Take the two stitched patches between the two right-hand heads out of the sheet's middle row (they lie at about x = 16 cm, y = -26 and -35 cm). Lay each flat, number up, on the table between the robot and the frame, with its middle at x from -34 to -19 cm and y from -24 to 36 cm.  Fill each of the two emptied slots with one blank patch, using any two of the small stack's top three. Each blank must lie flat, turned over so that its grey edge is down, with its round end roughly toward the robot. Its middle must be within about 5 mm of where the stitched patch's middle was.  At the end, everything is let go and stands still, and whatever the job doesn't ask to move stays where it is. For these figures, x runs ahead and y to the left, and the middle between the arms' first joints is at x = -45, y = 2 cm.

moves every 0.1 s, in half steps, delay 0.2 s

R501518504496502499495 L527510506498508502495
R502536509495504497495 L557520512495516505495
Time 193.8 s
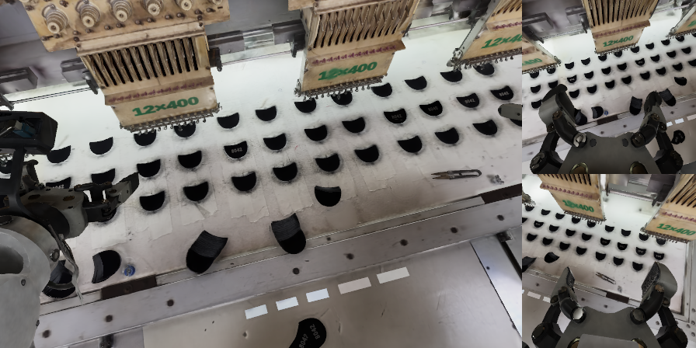C562 R605616351461556573587498549121e664618246 L439611310500557582600502498120e442620195

R504538511495504497494 L561520513495518505494e476476495
R502540511493504496494 L559520512496518507494e470468496
R503546513491506496494 L561528511494520509494
R503548515491506496494 L571530513493522507494
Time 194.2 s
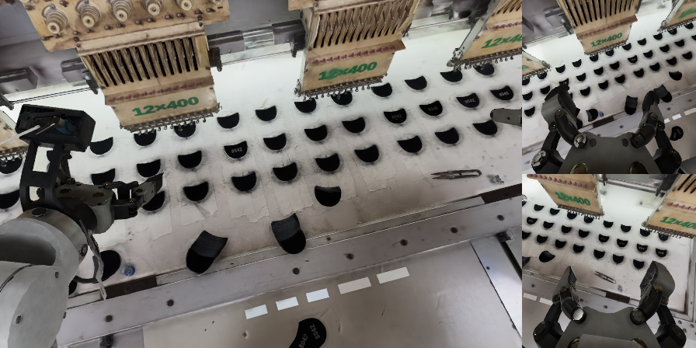C562 R606622353464560571588498547115e664618247 L449614312507559581599504489114e439618196

R502532511494504499494 L549516510495514505494
R501532513494504499494 L547518510497514505494e483480513
R503540517493506496494e501494516 L557524512494520507494e482478519
R502548519491506496494e497494522 L567532510493524507494
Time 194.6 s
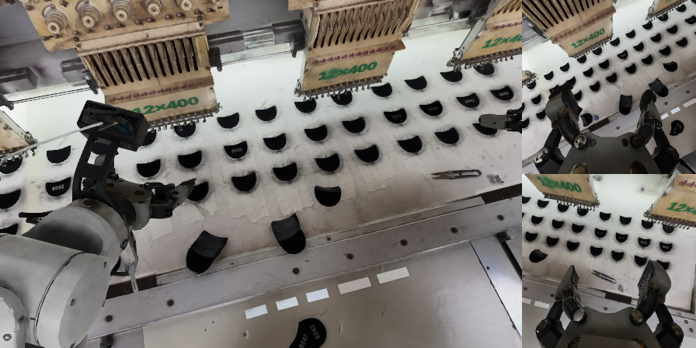C562 R607631355467565569590499544107e664618248 L460618315514562577597508477106e437616199

R501532513493504496494 L545520509495516505494
R501532515493504496494 L547520510495516505494
R502540521491506496494 L559524512494520507494
R501548523489508496494 L569530514494524507494e497494542
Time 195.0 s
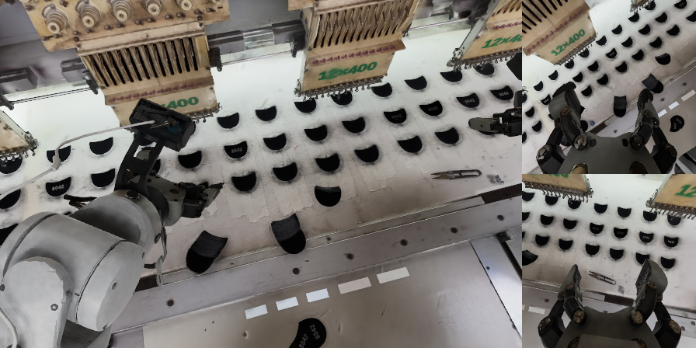C562 R607638357471569566591499541101e663617251 L470623316520565573593510465099e435613203

R499530516492504498494 L545520509497516504494e492488527
R496530518492504498494 L543522509495516505494
R499540524491506496494 L555528511492522509494
R497546526487508495494 L567530514493526507494
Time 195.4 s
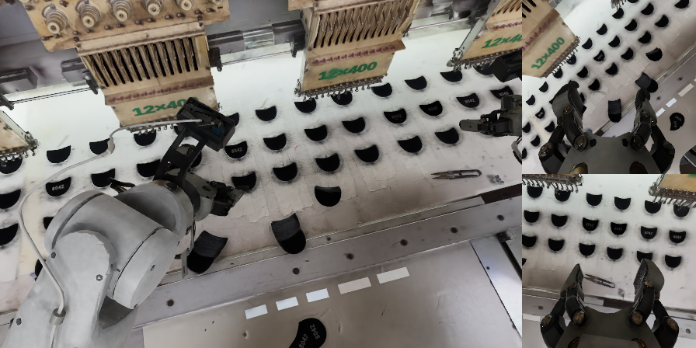C562 R607647361476574563593499537092e660618256 L482628318528569567586513451091e435613210

R495546532487510495494 L564532515494526507494
R494544538487510495494 L565536513492526509494e511494553
R495540534487508495494e470496547 L557532512492524509494e508488551
R494538540485508495494e464490554 L555530511494526509494
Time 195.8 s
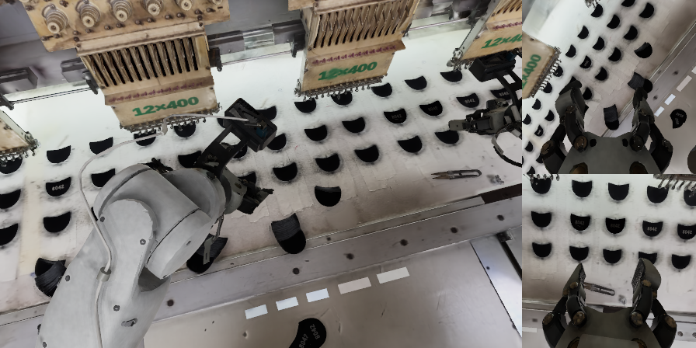C562 R607656367483581557595498531084e654620263 L494635321535574558575514436083e439615220

R493540545483510492494 L561534513492530509494
R490530541487508493494 L551530511493524507494
R487526542493506496494 L549532512493524507494
R490528549492506498494 L553540511492530511494e519480555
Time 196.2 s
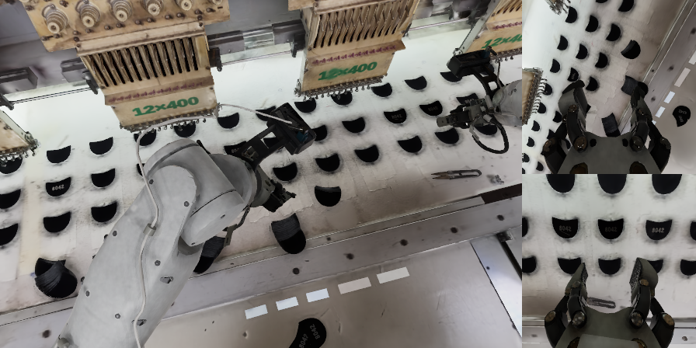C562 R607665374490587548597497525077e646619274 L506641323541579547561515422075e442613230

R490520537494504499494 L543530509493522507494e511476545
R491510535500502500494e477482530 L539530510494524509494
R490512537502500500494e478482528 L547540510492532511494
R495508524500500500494 L535528507493522507494
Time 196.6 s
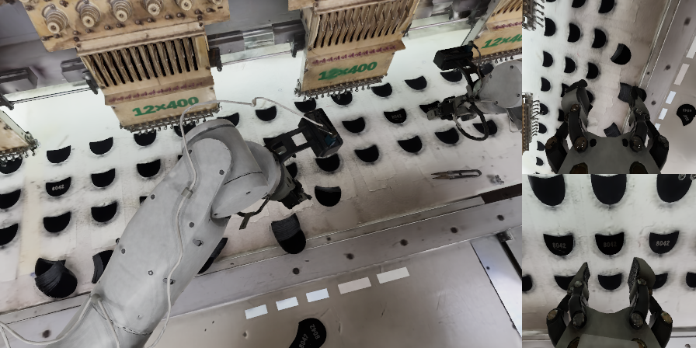C562 R605670382493589544597497522069e637618281 L515648325544583535545514412067e446611239

R494504519 L531530508492522509494
R496504522 L535538507492530511494e528468551
R494502517 L532528505494520507495e516466540
R498498508 L515526507496518509500
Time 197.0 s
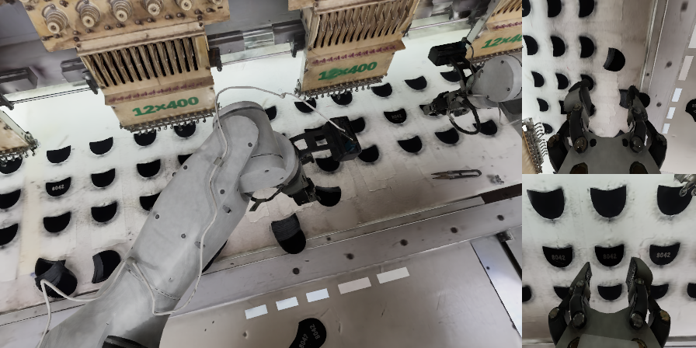C562 R604672387493589544597497522063e634616285 L523654326544587522526511404059e453609248

R499498504 L519528506494522509500
L524528505494520507500
L513518505495512503500e515474526
L509516504495512503500e511470525
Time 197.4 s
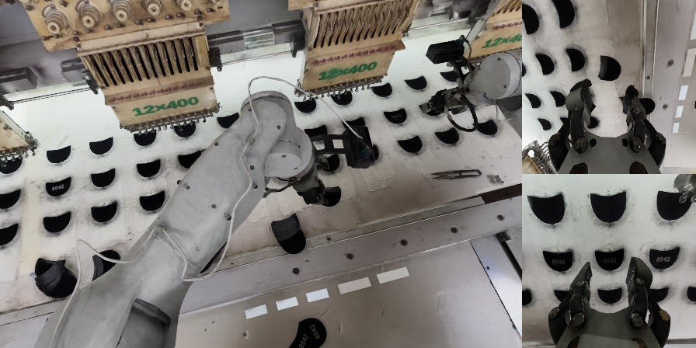C562 R604673388493589544598497522063e632615286 L528660327542590512510508401056e458605255

L503516505496512507500
L505516503499510506500
L506514501499510504500
L506512501497510504500e510474519
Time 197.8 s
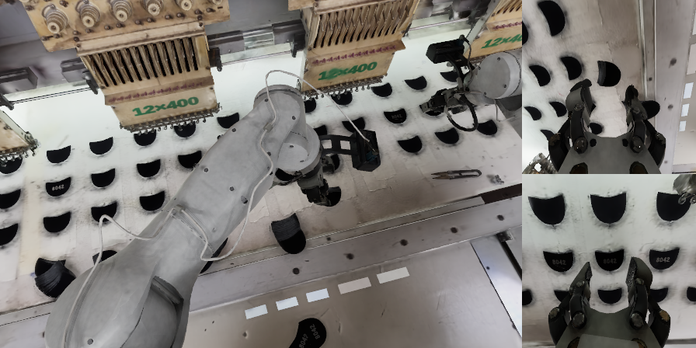C562 R604672388493589545598497522063e632615286 L530663328541591506502505400056e461601260

L508510502497508504500e510466522
L499510504499508506500
L502510502497508504500
L502506500e506478511
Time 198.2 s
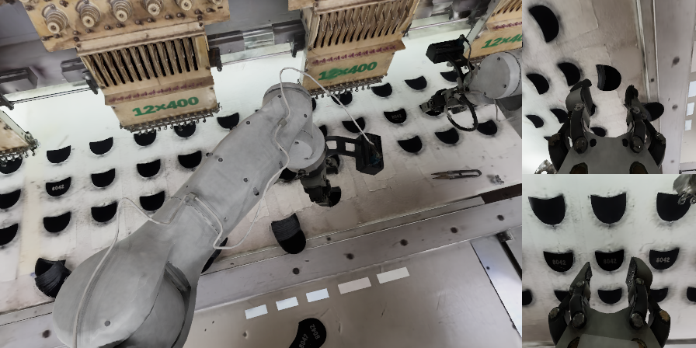C562 R604672388493589545597497522063e632615286 L531665328539592502495504400056e464597263

L495502503
hold
hold
hold
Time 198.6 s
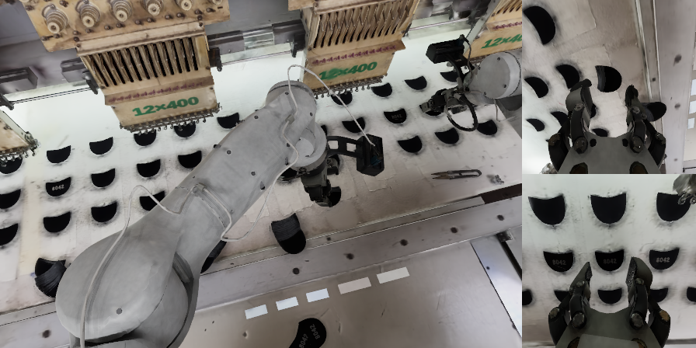C562 R604672388493589545597497522063e632615286 L532666328538592500492503400056e466594265

hold
L513508499
L523516497
R496504509 L524522495
R492510521 L517526495500498500500e511492506
R492510519 L509520498e505484507
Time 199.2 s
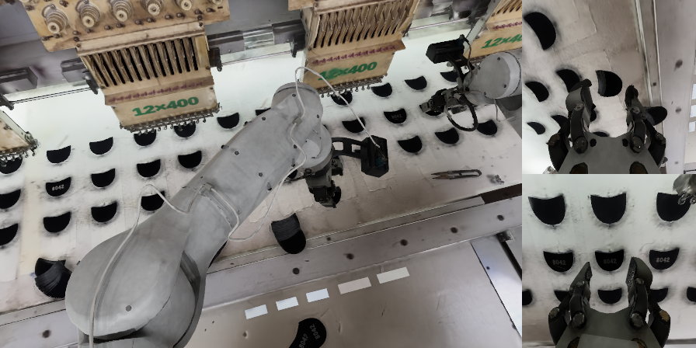C562 R603673389493589545597497522063e632615286 L535668328538592500492503400056e467594266

R495510513 L498514502
R498510508 L498510502
R500510502 L498510500
R500506500498500500495 L498508498500500502495e501488504
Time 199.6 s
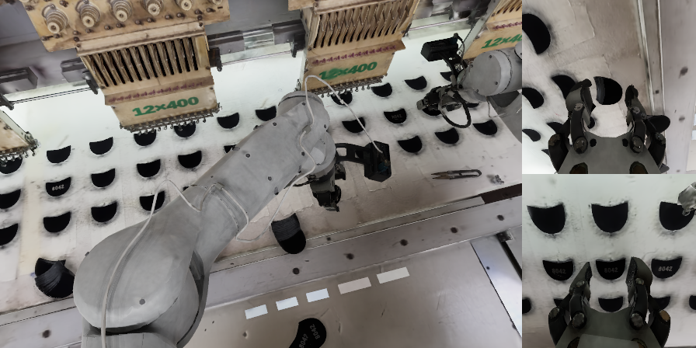C562 R602675392493589545597497522063e628613289 L536671328538592500493503400056e469593267

R500504498498500500495 L498504498500500502495e499486506
R502504498498500500495 L498500502502500502495
R503504496498502500495 L500500502500500500495
R503506496498502500495 L500500500500500500495
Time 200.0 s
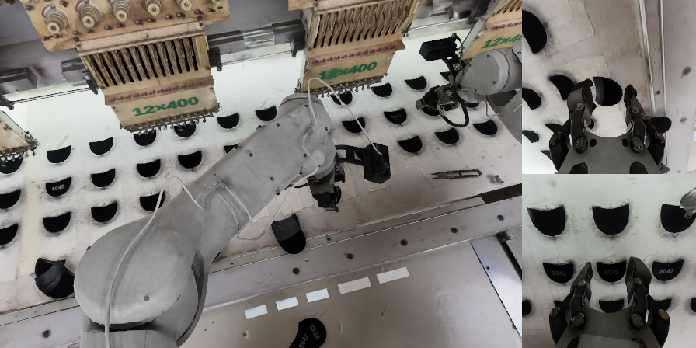C562 R602675393492589545597497522059e627613289 L536672328537593500493503400052e469592267

R503504496500500500495 L500500500500500500495
R503504496500500498495 L500500500500500500495
R503504496498500500495 L500500500500500500495
R502504498498500500495 L500500500500500500495
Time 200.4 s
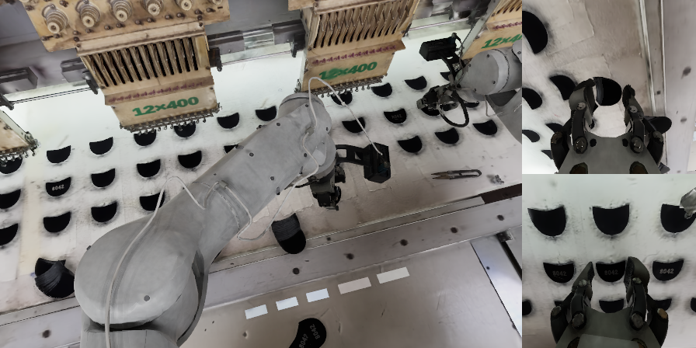C562 R602675393492589545597497522054e627613289 L536672328537593500493503400046e469592267

R502504498498502500495 L500500500500500500495
R502504498500502498495 L500500500500500500495
R502504498500500498495 L500500500500500500495
R503504496500498500495 L500500500500500500509
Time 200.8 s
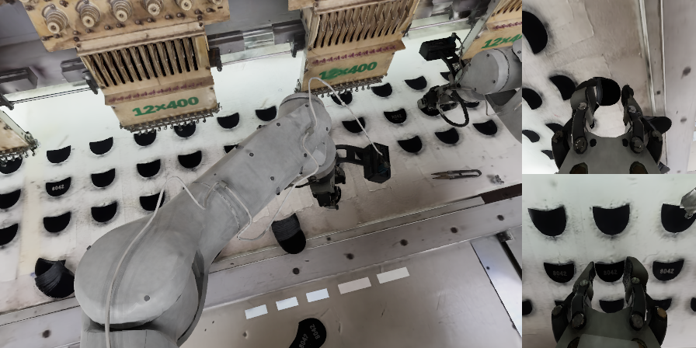C562 R602675393493589545598497522050e627613289 L536672328537593500493503400042e469592267

R503500495500500500509 L500494500
R504494493 L500486500
R503490486 L501478494
R503488486 L502476488
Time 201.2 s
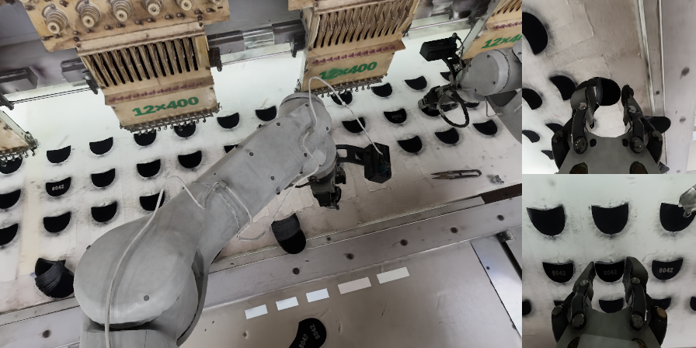C562 R602675392493589545598497522050e628613289 L536672328538593500493503400042e469591267

R500484488 L503478486e483468503
R500484492 L502482490e485466505
R499486496 L495486493
R499488496 L497488493
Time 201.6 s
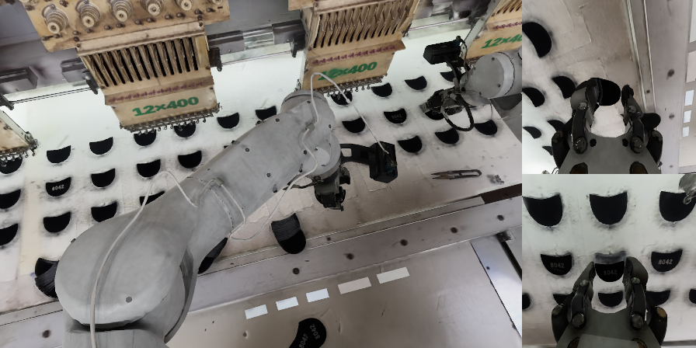C562 R603674389494590544598496521050e631615287 L537667325538592500493503400042e466588267

R499488496 L499488494
R499488496 L501490494
R499488496 L502490492
R498488500 L501492494e495476503
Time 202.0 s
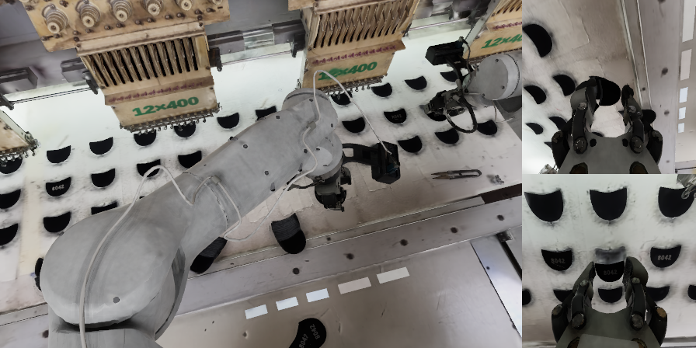C562 R604673387494590544598496521050e633615286 L537665324538593500493503400042e464585268

R498490502 L498494498e497478504
R495492503 L495498503
R495492503
R495492503
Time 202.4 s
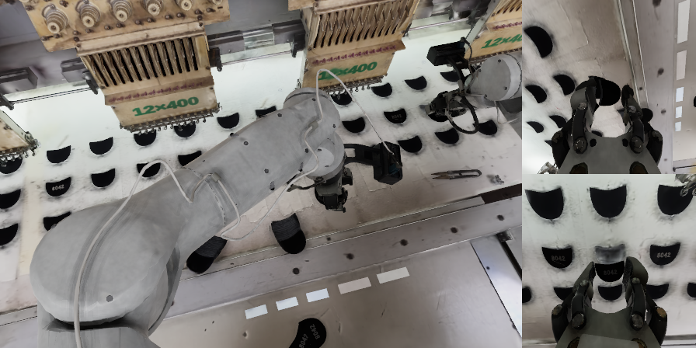C562 R604672386494590544598496521050e634616285 L537664323538593500493503400042e464582268

R495492503
R497494504
R500496502
hold
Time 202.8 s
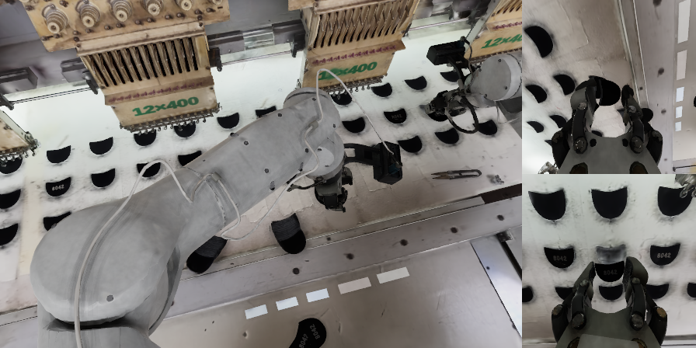C562 R603672386493589544598497522050e634616285 L537664323537593500493503400042e464582268

hold
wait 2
R505486475500494500507 L503488496502496488500
R513474448500490500500 L505476495503494478500
R513484456500494500500 L499482496501494484500
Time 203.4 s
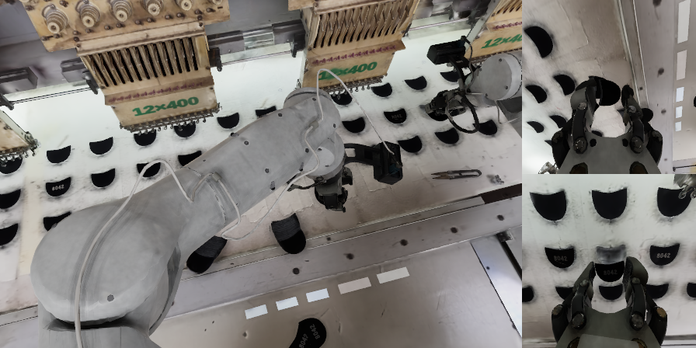C562 R603671386493589544597497522050e635616284 L538663323539592501493504400042e463582268

R508490451500486500500 L503486496501494484500
R505488436498474500500 L509482496503494478500
R511488437498474498500 L505484497503494478500
R508490434500478498500e563478460 L505484495501494478500
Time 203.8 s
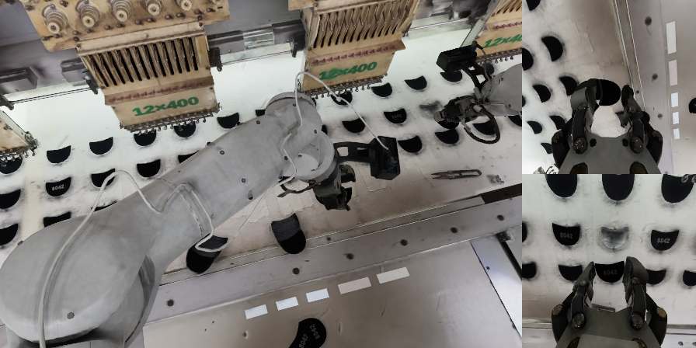C562 R605666376488589544595498532050e644616278 L539659322551586504498506400042e457583264

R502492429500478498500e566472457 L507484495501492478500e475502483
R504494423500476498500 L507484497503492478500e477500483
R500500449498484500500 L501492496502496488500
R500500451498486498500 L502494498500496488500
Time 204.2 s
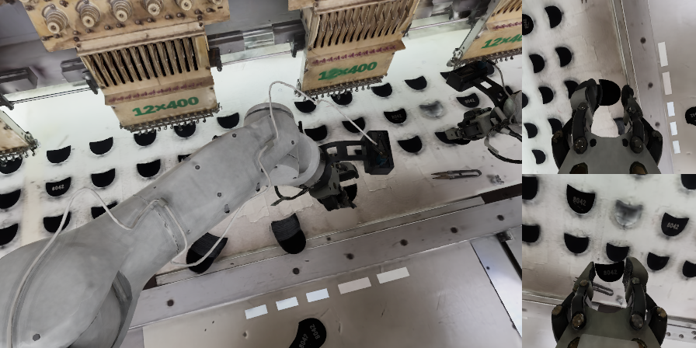C562 R605663362480589541588497547050e656613270 L541656322564576508504507400042e452585260

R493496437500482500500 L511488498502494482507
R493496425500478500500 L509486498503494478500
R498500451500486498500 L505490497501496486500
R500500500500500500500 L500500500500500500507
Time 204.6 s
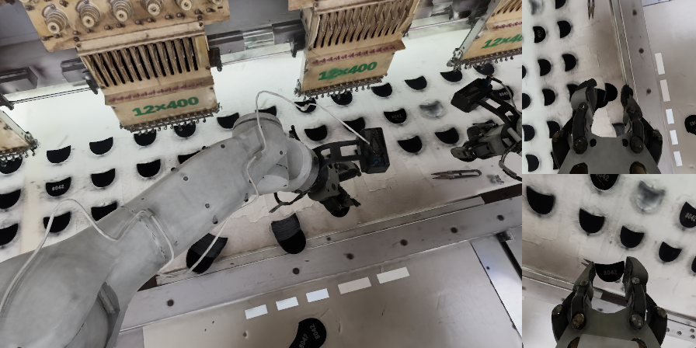C562 R604662351475589539582498558050e663609263 L542653322572569511508508401040e449587258

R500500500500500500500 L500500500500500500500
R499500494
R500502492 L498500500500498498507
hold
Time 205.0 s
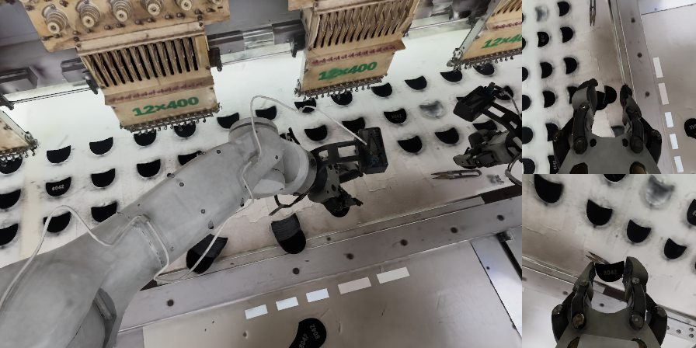C562 R604662348474589538579497561050e666607261 L543653321574566511509508401037e448588257

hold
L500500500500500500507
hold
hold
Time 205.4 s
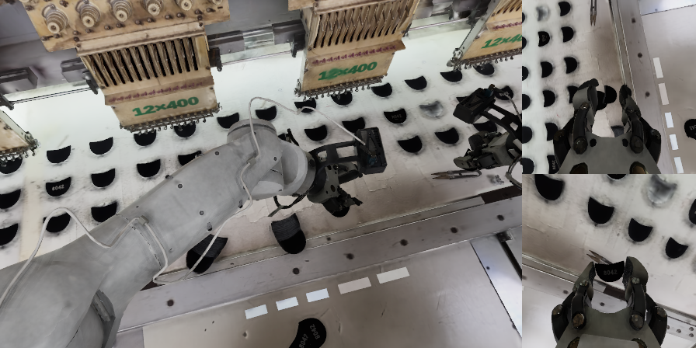C562 R604662347474589538579497561050e666606260 L543653322574566512509508401035e447588257

L500500500500500500507
hold
hold
hold
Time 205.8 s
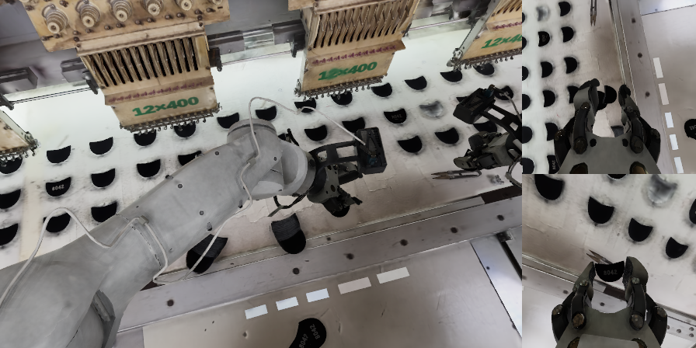C562 R604662347474589538579497561050e666606260 L543653322574566512509508401032e447588257

hold
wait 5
R508496473500488500500 L496508499505500515522
R513492446500478500500 L490516498510500531522
R513496429500476498500 L497512495510502531514
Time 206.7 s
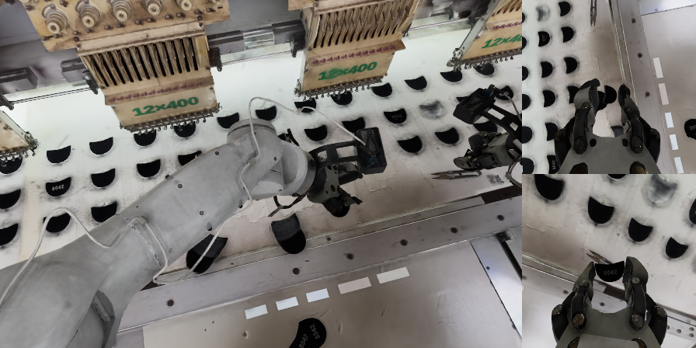C562 R604662346473589537578497562050e667605260 L542653322573568513510508401035e448587257

R504502423498476498500 L499510494509502526500
R500504420498474498500 L499510496509500524500
R495506425498476498500 L499510496509502524500
R490510422497476495500 L499512496507502524500
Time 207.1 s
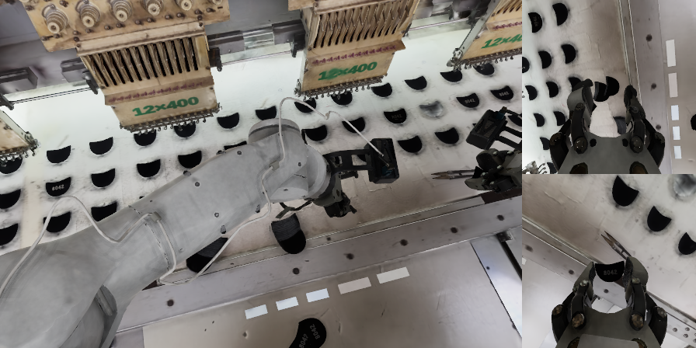C562 R605660333466588533566497575050e675590254 L540656322557580518508517402052e449584259

R486510421498476498500 L499512496507500524500
R494510450498486498500 L501506496505502515500
R494512452497486495500 L503508496505502515500
R482512441498480498500 L496512501508500522500
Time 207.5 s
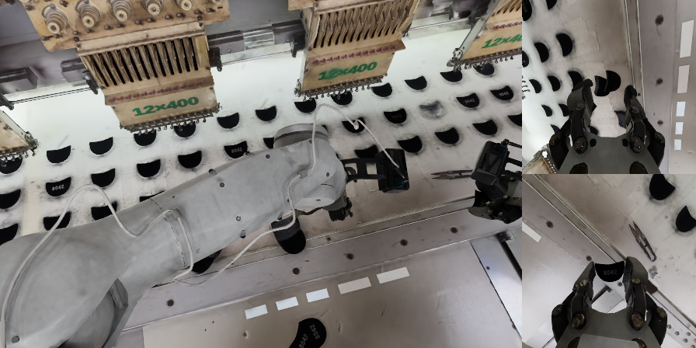C562 R602661320462588528554497584050e677570254 L539659321543587523505523403052e452582262

R474514427498476500500 L501514496509502524500
R487510454498486500500 L500508498505502515500e515504507
R485510456498484500500e497486505 L501510496505502515500e518506510
R477514444500478500500 L500514500506500522500
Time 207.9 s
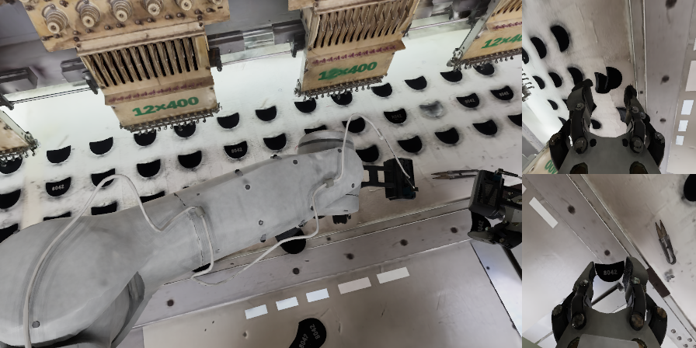C562 R598662309459589522543497590050e677564255 L538661321531591527501528404052e456581264

R473518435498476500500 L503514496507500524500
R472522437498476500500 L500514500509500526500
R471524443500478500500 L498518500509500526500
R473522452498484500500 L502516498508502522500
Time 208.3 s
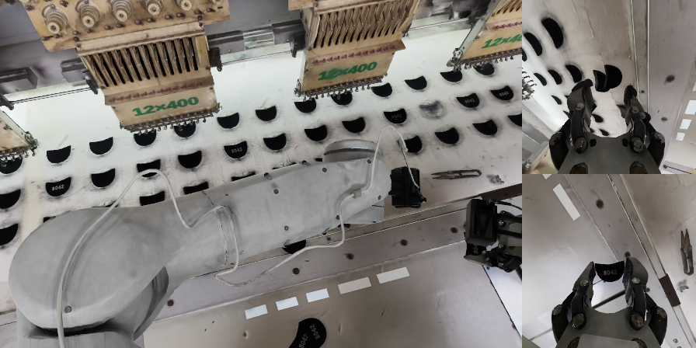C562 R594665300457589517530497595050e676563256 L538663321519593531497532405052e461581267

R479522465498492502500 L500508500503500513500
R483522476
R488520481
R491518482
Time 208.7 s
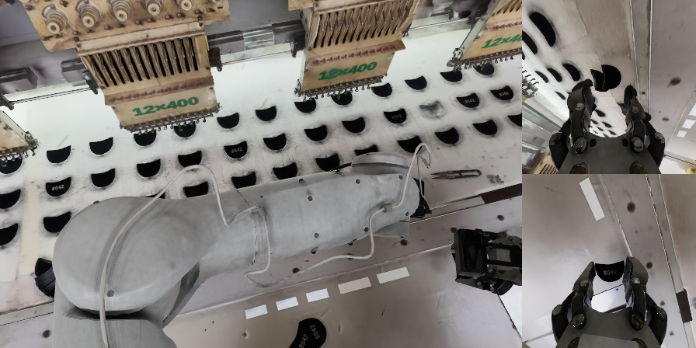C562 R589670290455589512519497598050e677571255 L538666321505594535492535407052e467581270

R493514486
R496514491
R497512495
R499514496
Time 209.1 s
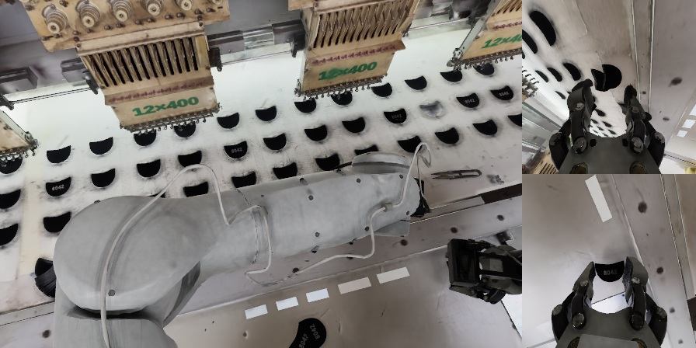C562 R587672288455589511519497598050e678576253 L538666321505594535492535407052e468581270

R501516496
R501514496
R500510498500500498514
R502506498500500498513
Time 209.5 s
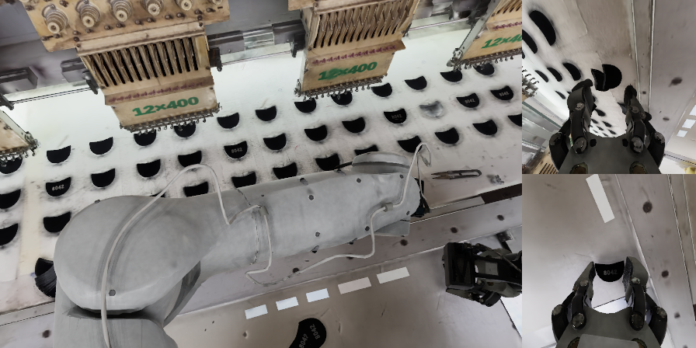C562 R586675287455588511519497598050e678580252 L538666321504594535492535407052e468581270

R500504498498502500508
hold
hold
hold
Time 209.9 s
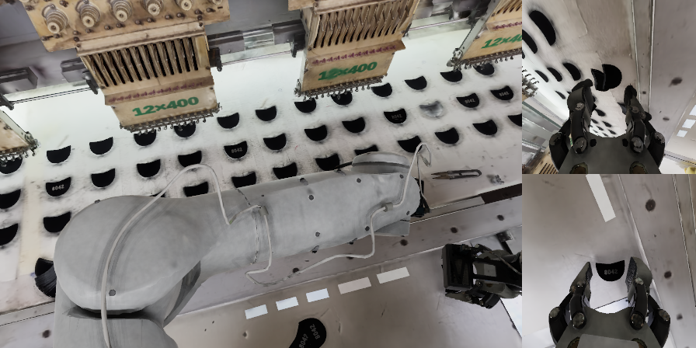C562 R586676287455589511519497598062e678582251 L538666321504594535492535407052e468581270

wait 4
L509514504498500498500
L517526506496500497500
L515534505495500497500
L509532506493500494500
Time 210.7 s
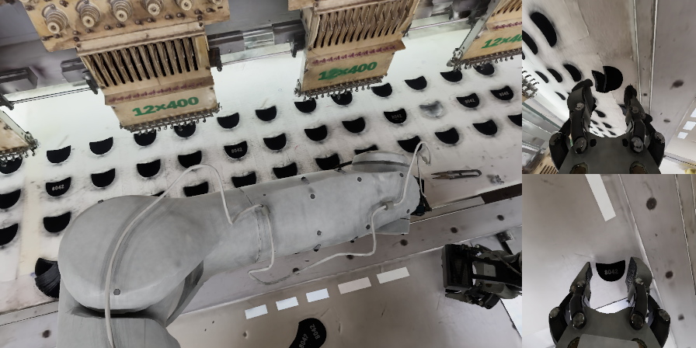C562 R587676286456589511519497598062e678582251 L539667322505594535493535407052e469582270

L499524506
L495516503
L498512502
L498510500
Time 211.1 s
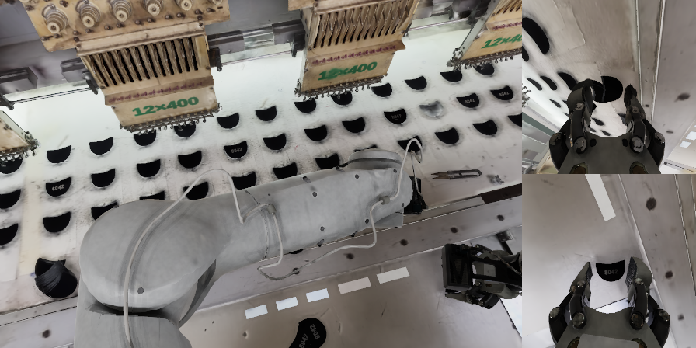C562 R587676286456589511519497598062e678582251 L540672323507595532494532405052e471584270

L500506500500500500495
L500504498500500500495
L500504498500500500495
L500502498500500500495
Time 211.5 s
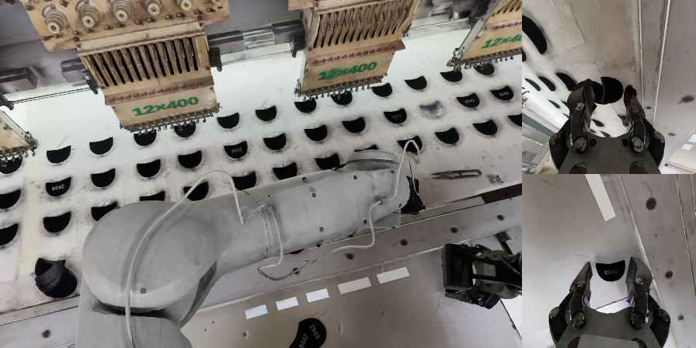C562 R587676286456589511519497598062e678582251 L540673323507595532494532405050e471585270

L500502498500500500495
L500502498500500500495
L500502498500500500495
L500502500500500500495
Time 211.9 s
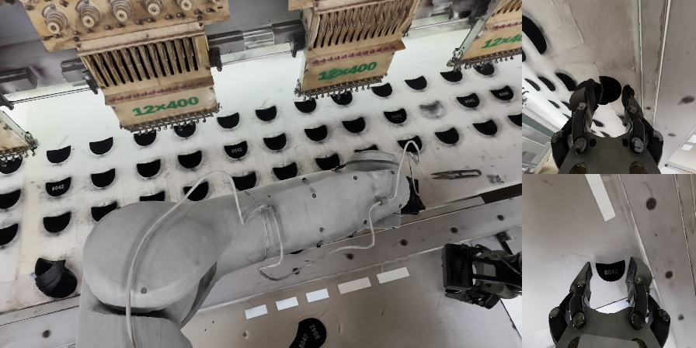C562 R587676286456589511519497598062e678582251 L540673323507595532494532405044e471585270

L500500500500500500495
L500500498500500500495
L500500500500500500495
L502494498500500500509
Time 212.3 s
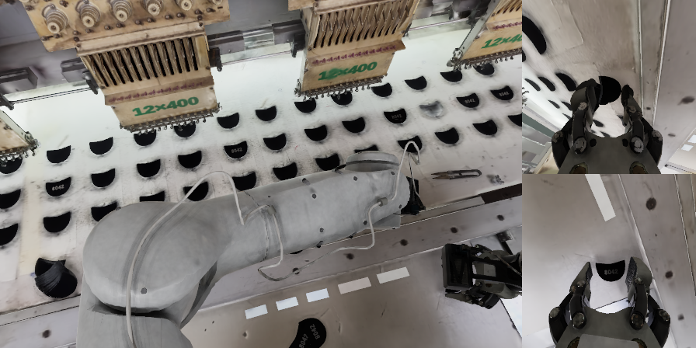C562 R587676286456589511519497598062e678582251 L540673323507595532494532406042e471585270

L505488495
L508462491
L510436492
L506450501
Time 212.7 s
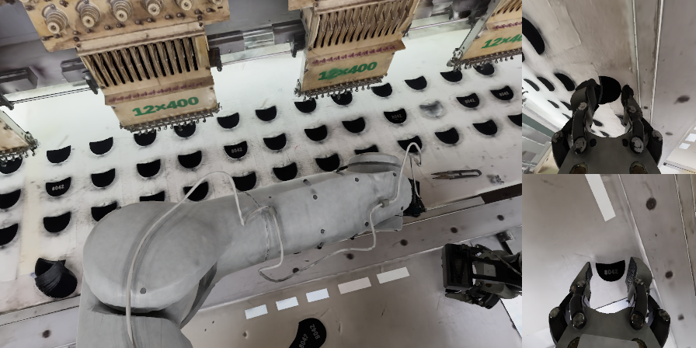C562 R587676286456589511519497598062e678582251 L540673322507595531494532405042e471585270

L503478505e494500499
L499494504e496506497
L502496502
L500496502
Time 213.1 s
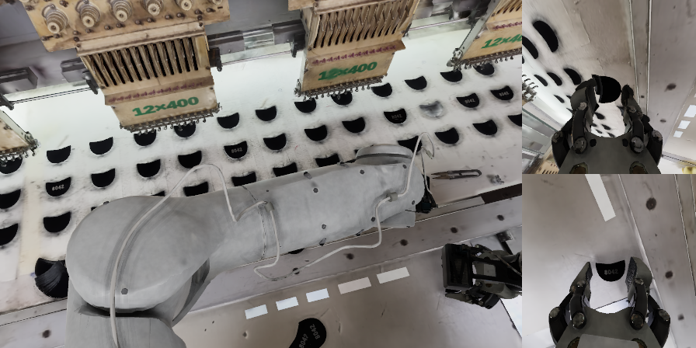C562 R587676286456589511519497598062e678582251 L541666321507595532494532406042e470582270

L500496502
L502496502
L502496502
hold
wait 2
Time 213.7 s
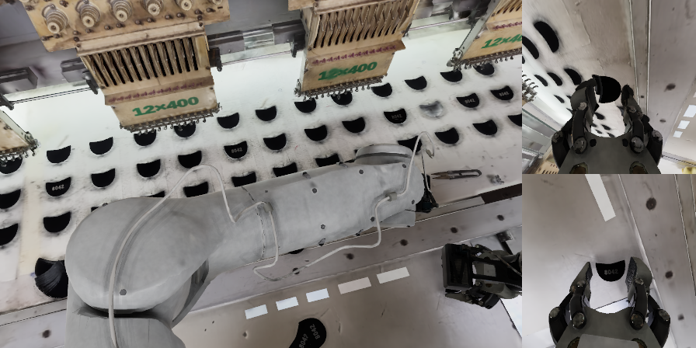C562 R587676286456589511519497598062e678582252 L541665321507595532494532406042e469583270

hold
R504480503 L503488496499500487500
R505462507 L505476495499500473500
R503456515496504511500 L503474496499498465507
R503460517490510520500 L505478495499496463500
R512470521485514521500 L506480493499496463500
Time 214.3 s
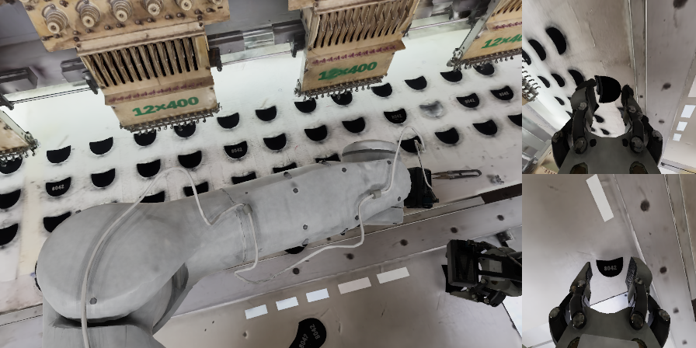C562 R587671287454588510521500598062e678575254 L542662321519593532498533405042e463583267

R510472522483516525500 L507480493498498463500
R508474528480518527500 L509480496498498461500
R506474530480518527500 L509480498500498461500e459534461
R506476532482518527500 L509482496499498463500
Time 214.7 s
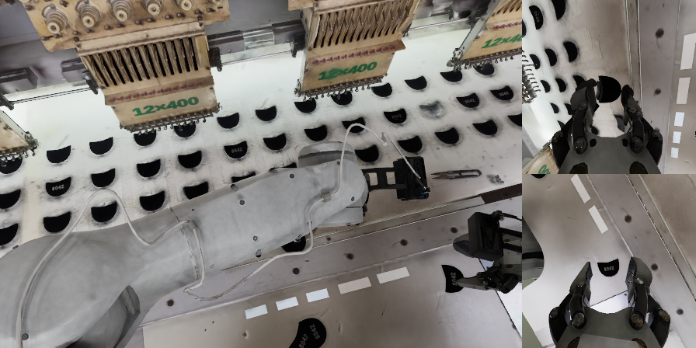C562 R586665290440580506528514595062e676562256 L544658320540586531507531405042e453585262

R504476531482518529500 L513482497498496463500
R501478535482520529500 L515480497498496463500
R501478537482520529500 L515482499498498463500
R499480536482518529500 L514484501498498463500
